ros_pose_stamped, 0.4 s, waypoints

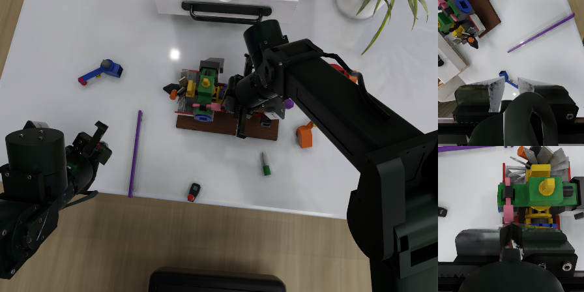R 454 17 140, 1 48 -88, 100 -7 -3, 0. L 322 239 214, 56 -3 -83, -68 55 -48, 21. Camera 207 12 773, 24 2 -97, 7 -100 0
right_pose: {position: {x: 0.4539, y: 0.0173, z: 0.1397}, orientation: {x: -0.711, y: -0.658, z: -0.171, w: 0.179}}
right_gripper: {position: 0.0000}
left_pose: {position: {x: 0.3219, y: 0.2391, z: 0.2143}, orientation: {x: -0.447, y: 0.844, z: -0.153, w: 0.253}}
left_gripper: {position: 0.0211}

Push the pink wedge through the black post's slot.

right_pose: {position: {x: 0.4536, y: 0.0192, z: 0.1393}, orientation: {x: -0.710, y: -0.658, z: -0.172, w: 0.181}}
left_pose: {position: {x: 0.3223, y: 0.2390, z: 0.2140}, orientation: {x: -0.446, y: 0.845, z: -0.154, w: 0.253}}
left_gripper: {position: 0.0221}
